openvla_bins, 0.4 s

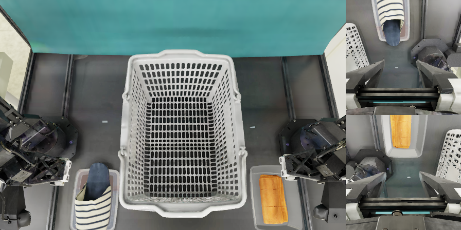R 326 141 670, 1 34 94, -100 0 1, 62. L -307 147 651, 0 36 93, -100 -5 2, 63. Camera 953, 0 -35 -94

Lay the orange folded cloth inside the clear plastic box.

128 128 128 128 128 128 253 128 128 128 128 128 128 254
